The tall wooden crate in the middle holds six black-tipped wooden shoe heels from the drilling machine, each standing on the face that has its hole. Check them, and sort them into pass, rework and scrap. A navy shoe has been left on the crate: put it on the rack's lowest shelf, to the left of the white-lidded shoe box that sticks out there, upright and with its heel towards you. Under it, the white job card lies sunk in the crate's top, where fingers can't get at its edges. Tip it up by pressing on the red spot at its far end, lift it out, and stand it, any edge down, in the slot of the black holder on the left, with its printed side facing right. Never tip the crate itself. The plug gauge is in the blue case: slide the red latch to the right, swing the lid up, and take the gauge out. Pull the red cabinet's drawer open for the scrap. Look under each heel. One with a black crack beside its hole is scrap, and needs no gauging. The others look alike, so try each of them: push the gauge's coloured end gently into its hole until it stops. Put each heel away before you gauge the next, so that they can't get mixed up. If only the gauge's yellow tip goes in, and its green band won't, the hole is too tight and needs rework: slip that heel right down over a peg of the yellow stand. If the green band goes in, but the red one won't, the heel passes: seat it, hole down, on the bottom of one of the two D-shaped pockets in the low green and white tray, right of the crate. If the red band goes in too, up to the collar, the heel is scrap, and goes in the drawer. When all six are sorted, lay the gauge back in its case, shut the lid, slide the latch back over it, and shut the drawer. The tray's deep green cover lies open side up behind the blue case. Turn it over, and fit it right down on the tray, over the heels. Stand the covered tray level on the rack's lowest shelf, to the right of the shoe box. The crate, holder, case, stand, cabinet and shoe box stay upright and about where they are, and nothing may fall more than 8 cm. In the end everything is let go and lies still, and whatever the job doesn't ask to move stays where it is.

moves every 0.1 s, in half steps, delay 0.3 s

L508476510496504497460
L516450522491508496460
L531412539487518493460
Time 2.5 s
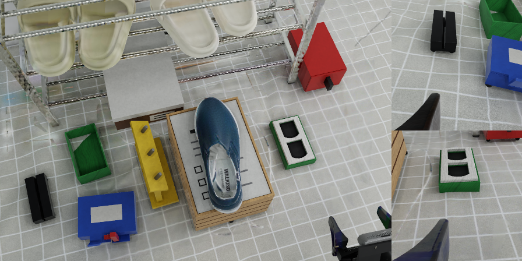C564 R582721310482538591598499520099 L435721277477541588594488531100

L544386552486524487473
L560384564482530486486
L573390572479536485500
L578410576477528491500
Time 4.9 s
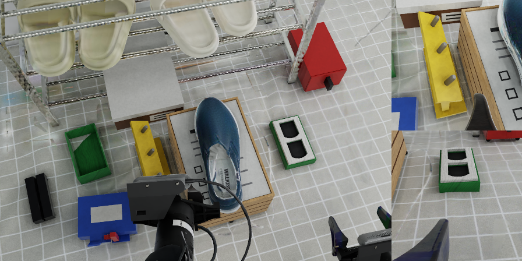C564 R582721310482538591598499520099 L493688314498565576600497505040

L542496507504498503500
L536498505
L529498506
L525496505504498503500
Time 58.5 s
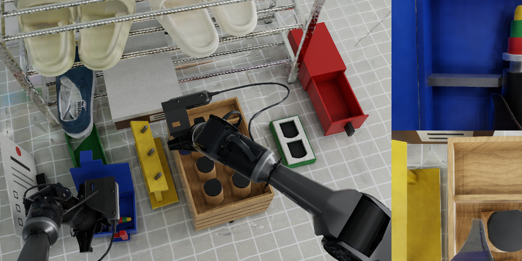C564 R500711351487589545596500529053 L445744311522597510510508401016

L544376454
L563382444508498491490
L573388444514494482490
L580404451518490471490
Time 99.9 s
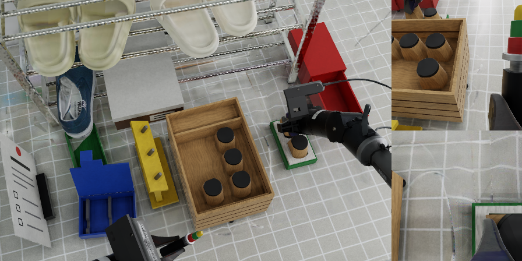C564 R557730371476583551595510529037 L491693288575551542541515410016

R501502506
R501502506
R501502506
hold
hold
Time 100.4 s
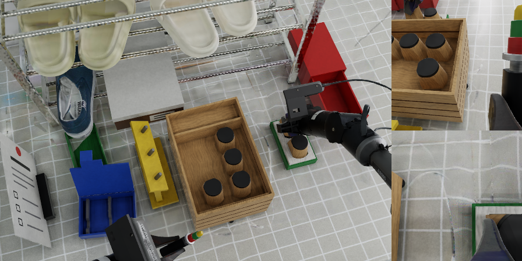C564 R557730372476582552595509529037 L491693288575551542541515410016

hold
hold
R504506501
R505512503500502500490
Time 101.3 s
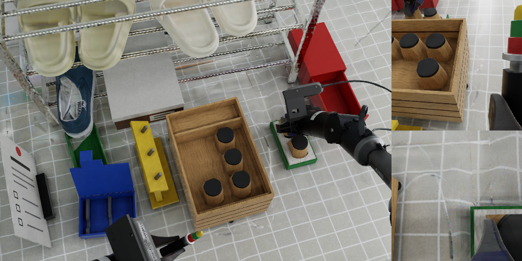C564 R557732372476582552595509529037 L491693288575551542541515410016

R517500495
R515498497
R511494498
R506496499
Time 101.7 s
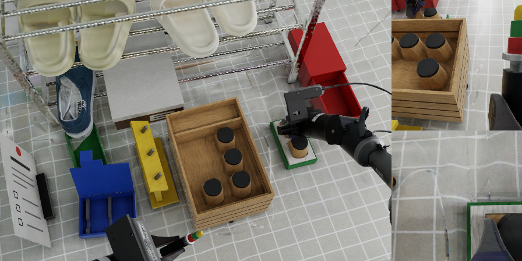C564 R558734372476582552595510528037 L491693288575551542541515410016

R504498501
R502502500498502498490
R498504502497502495490
R495506503494502491490
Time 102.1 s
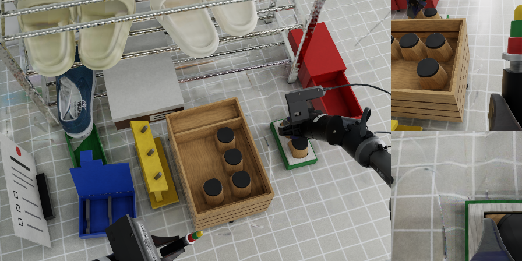C564 R558735372476582552595510528037 L491693288575551542541515410016

R495508503493500486490
R495506503491500486490
R498504502491500484490
R500502500492500488490
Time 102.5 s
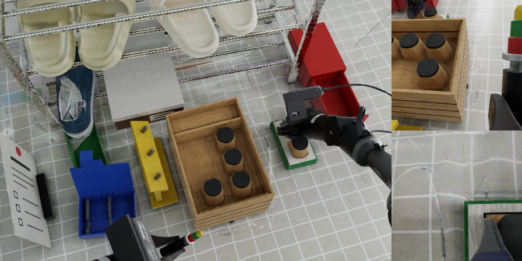C564 R558736372479583551596508527037 L491693288575551542541515410016

R502502498495500493490
hold
hold
hold
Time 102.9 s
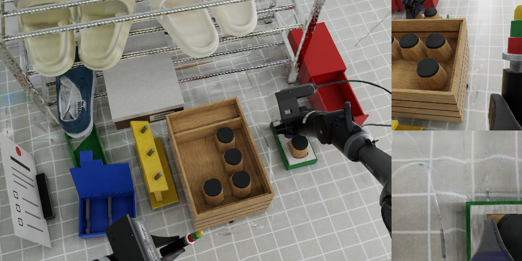C564 R557736372485586548596502527037 L491693288575551542541515410016

R502500498498500498517
R502500500498500498517
R502500500498500500515
hold
hold
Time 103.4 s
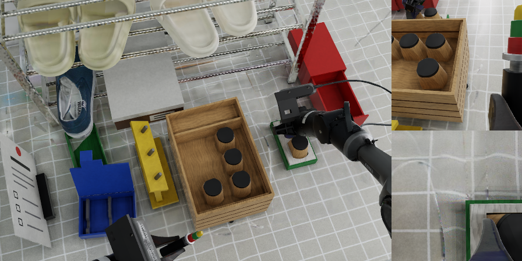C564 R557736372485587547596501527052 L491693288575551542541515410016

hold
hold
R502480500
R502462500
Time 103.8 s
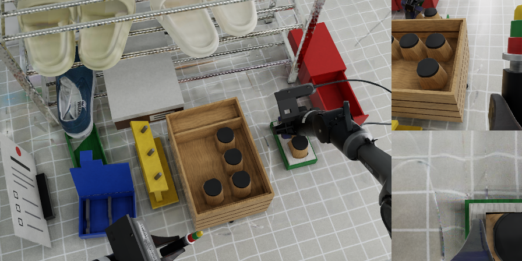C564 R557736372486587547596501527053 L491693288575551542541515410016

R504428499
R505396497
R506372491
R505364485
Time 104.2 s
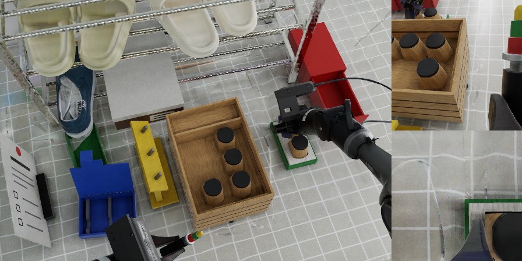C564 R557733372486588546596501528053 L491693288575551542541515410016

R487374465
R468386448
R452426439
R440460436
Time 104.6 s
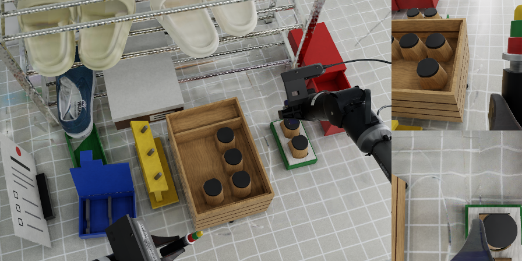C564 R557712371485587547596502528053 L491693288575551542541515410016

R439484438
R441496439498502498500
R441502439
R441504439
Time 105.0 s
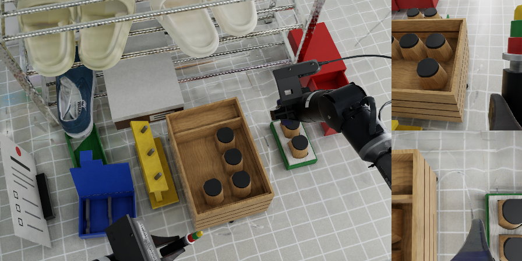C564 R547703362484587547596502528053 L491693288575551542541515410016

R443504439
R441502439
R443502439500502498500
R443500439
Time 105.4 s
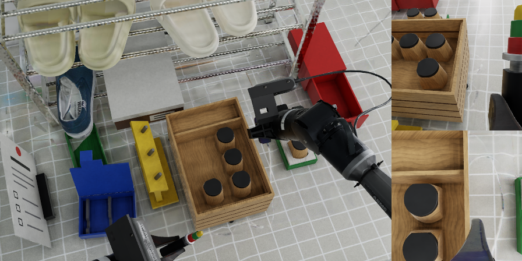C564 R537703353485588545596501529053 L491693288575551542541515410016

R443502441
R442502443
R440502445500502498500
R442504447
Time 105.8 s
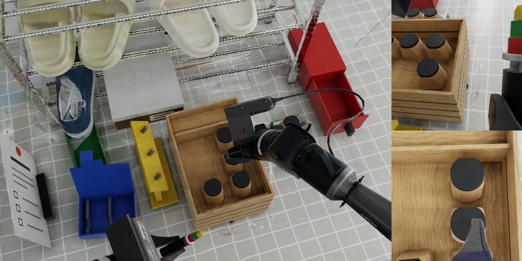C564 R527704343486588545596501529053 L491693288575551542541515410016

R449504452
R460502465
R472510476
R479518483
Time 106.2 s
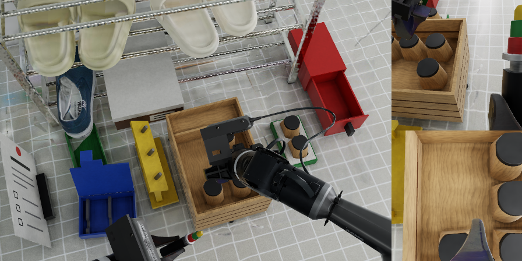C564 R515705332486588544596500529053 L491693288575551542541515410016

R484522487
R488522489
R489520492
R489518494
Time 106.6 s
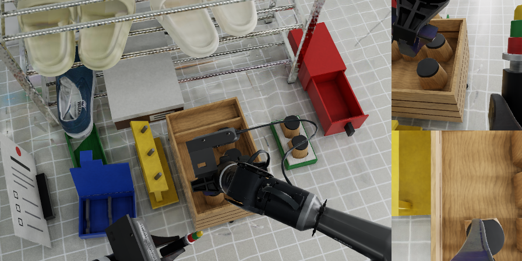C564 R511706328487588545596500528053 L491693288575551542541515410016

R489518494
R489518494502498498500
R491518494
R495514497
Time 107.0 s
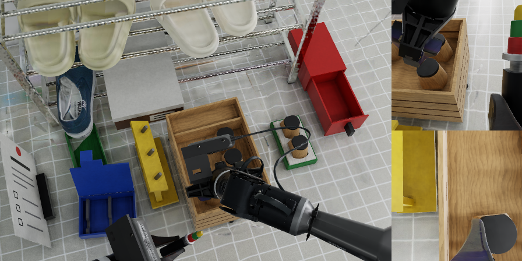C564 R509709326487589545596500528053 L491693288575551542541515410016

R498508500
R500506500
R500504500
R500504500
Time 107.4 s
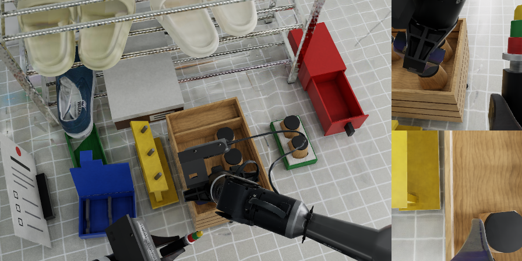C564 R508711325487589545596499528053 L491693288575551542541515410016

R500504502
hold
hold
hold
hold
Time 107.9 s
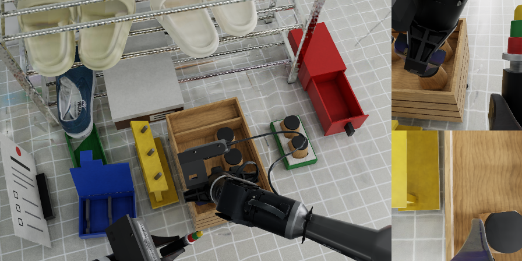C564 R508711325487588545596499529053 L491693288575551542541515410016

hold
R500512500500494500500
R502522502500490500500
R499538504500484500500
R499544504500482502500
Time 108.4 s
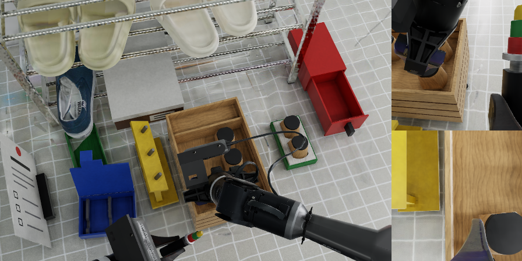C564 R508712325487588545596499529053 L491693288575551542541515410016

R499546504500486502500
R497544504500492502500
R497528504
R499512504
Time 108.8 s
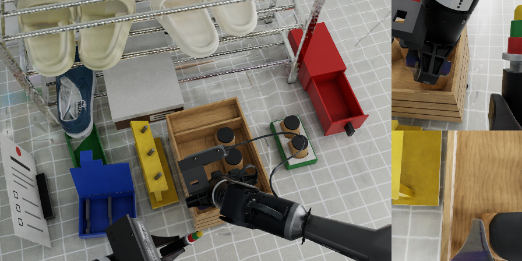C564 R508718325484588544593499536053 L491693288575551542541515410016

R501500504
R503498505
R503498505500502500460
R503498505500502500460
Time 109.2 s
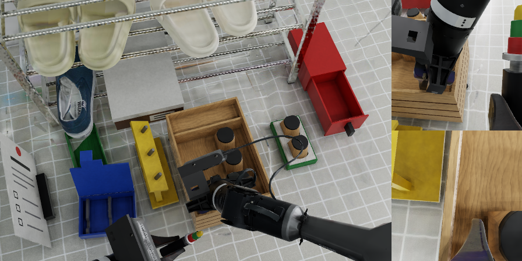C564 R507723325483588543592499539053 L491693288575551542541515410016

R503498505500502500461
R502498502500502500463
R502498502500500500463
R500498500500500500463
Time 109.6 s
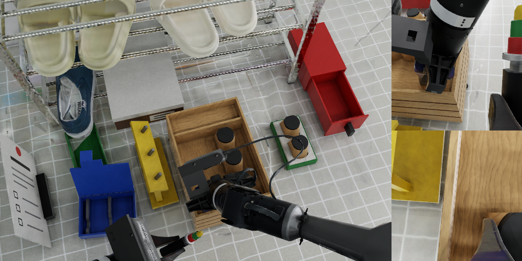C564 R507723325483588543592499539037 L491693288575551542541515410016

R502476500
R502454500
R502426500500500502490
R503408496499500506490
R503412495497500505490
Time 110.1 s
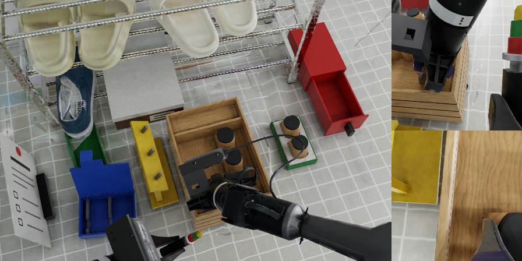C564 R508721326484588544592498538037 L491693288575551542541515410016

R508422489490500518490
R513430486483500531490
R515442485479500543490
R514452482480500547490
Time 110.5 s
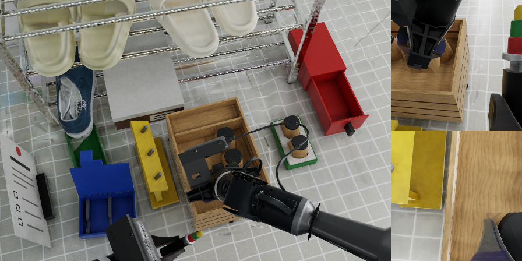C564 R508708327481588543593502537038 L491693288575551542541515410016

R510460482480498549490
R508460483480498549490
R507458485480498549490
R507456485481498551490
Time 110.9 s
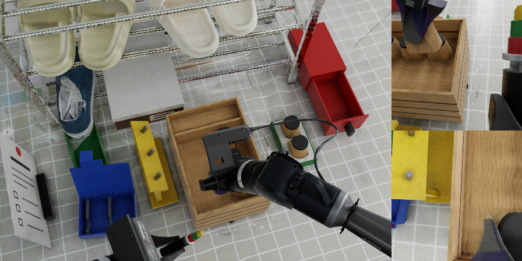C564 R512701325462586534590527533038 L491693288575551542541515410016

R507454485481498551490
R507452485481500551490
R507452485481500549490
R509452486481500549490
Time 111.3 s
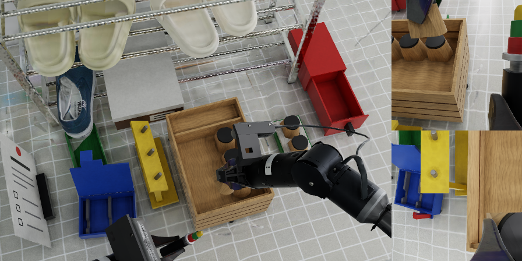C564 R514697324444579524582549528038 L491693288575551542541515410016

R510452484481498549490 L518494522497500493490
R510454482482498547490 L533486540497500487490
R504462482488498536490 L532484541499500487490
R501468486492498529490 L529484547501498488490
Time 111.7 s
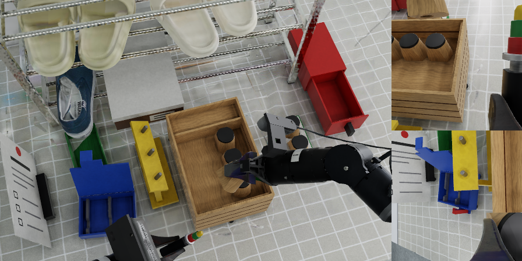C564 R517691323426565518567572519038 L491693288575551542541515410016

R501474488495496523490 L525486544500498490490
R501476488496496520490 L526484540500500490490
R499476485496496518490 L523486537500500492490
R499478487497498516490 L518488530501500494490
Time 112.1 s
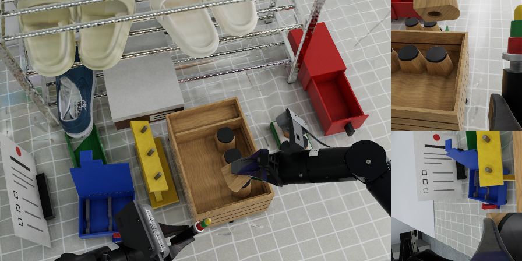C564 R518687322415551514552584512038 L496691294579546541541509409016

R500480490497498514490 L515490526501500494490
R500482490498498512490 L515492524
R498482489498496512490 L515494524501500496490
R498480489499496512490 L514492523
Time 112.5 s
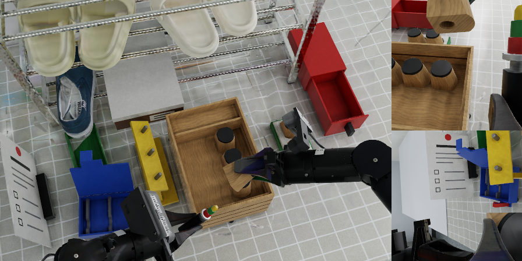C564 R519685321412546513548587510038 L499690298581543540542507409016

R498480489499498512490 L512494521501500496490
R498484491500498510490 L509494516
R496486491500498508490 L508496512
R496486491501496506490 L506496509
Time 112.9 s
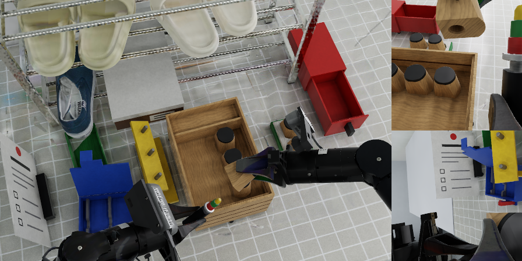C564 R519684321411543512544589508038 L501689301582541540542505409016

R496486491501496506490 L505498507
R496486491501498506490 L505498507
R497488493 L504498509
R499492496 L503498507
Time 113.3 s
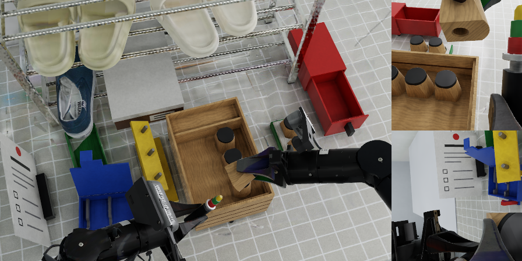C564 R519684321410542512543590508038 L501689302582541540542505409016

L501500504
hold
hold
hold
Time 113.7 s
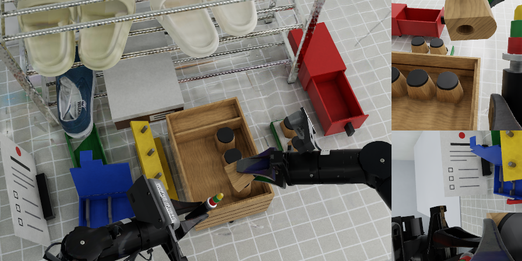C564 R519683320409540512541591508038 L502689303582541541542505409016

R491504496504500489490 L492514509497498505490
R483506494508500479490 L485528515493496513490
R480506496512502472490 L479542522492496519490
R485506503514506472490 L475548521492496521490
R489504506513506476490 L475544519492496521490
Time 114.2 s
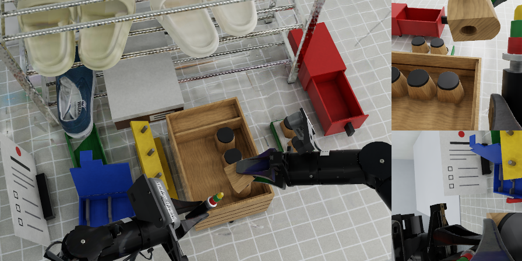C564 R518683318410543510544589509038 L502690304581542540542506409016

R490502508512506480490 L478538516492496517490
R492500509510506484490 L479530514493496515490
R496500509509506488490 L483524511494498511490
R498498512506506493490 L489516512494498509490
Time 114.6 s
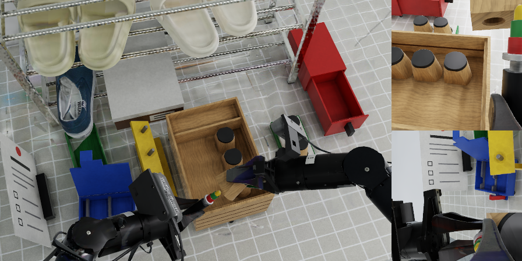C564 R515685317417554513556582514038 L499696306576551539542506409016

R499496512505504497490 L495514513494498509490
R499494514504504499490 L497512514494496511490
R498496512504504499490 L499512514495498513490
R499496512504504499490 L499512512496498511490
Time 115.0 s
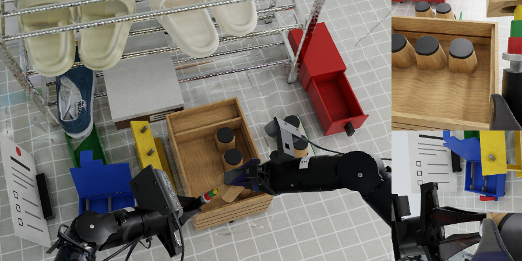C564 R515685316420558514560579515038 L498699308574556538542506409016

R500498510 L498510508496498507490
R498498508 L497508504
R499500504 L496506501
L496504499
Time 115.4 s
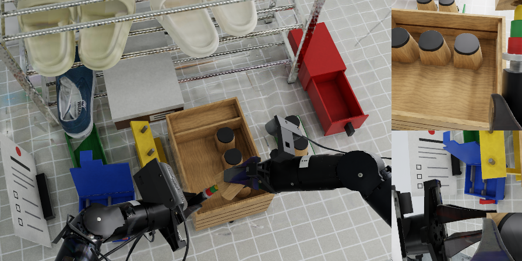C564 R515684318420558516560578516038 L499700310571560537542506409016

L496504499
L496504499
L496502499
hold
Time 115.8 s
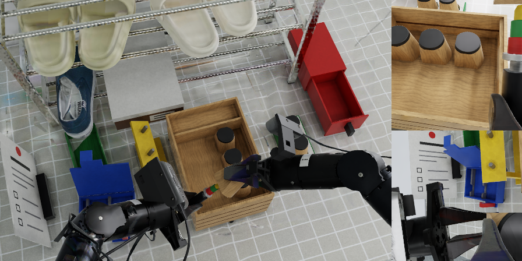C564 R515684318420558517560578516038 L499700310571560537542505410016

hold
hold
hold
L504496501
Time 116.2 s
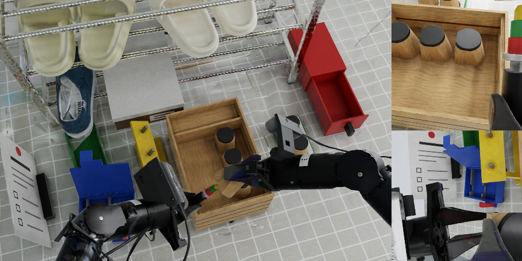C564 R515684318421558517561578516038 L498701310570561537543505410016

L507492504
L513486505
L517484508
L519486508
L518488510
L518486510
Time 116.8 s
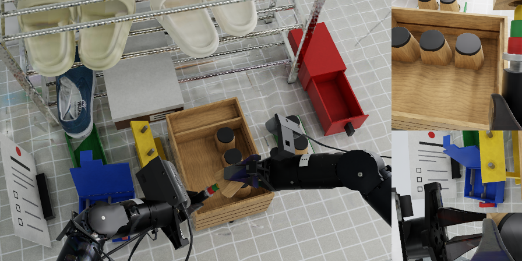C564 R515684318421558517561578516038 L500699311570561537543506410016

L518486510
L520482510
L518484510
L513488507
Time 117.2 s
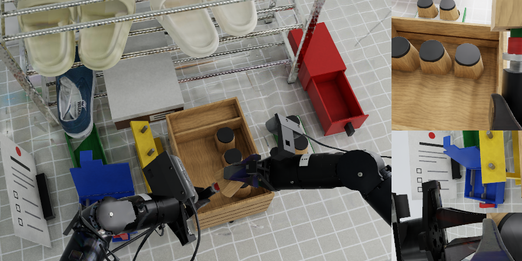C564 R515684318420558517560578516038 L503696312570561537542506410016

L507494506
L503496505
L504496503
L504496503
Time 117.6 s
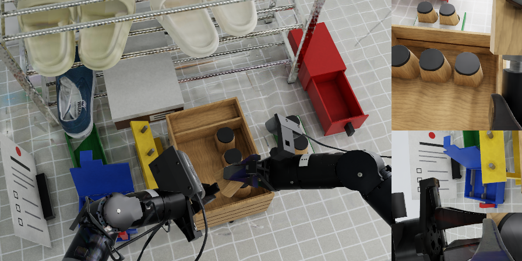C564 R515684318421558517561578516038 L505695313569562536542506410016

L504496503
L504496503
L504496503
L504496503
L502496502
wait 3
L492504498
L482512496
L471524492
L462534484
L453542482
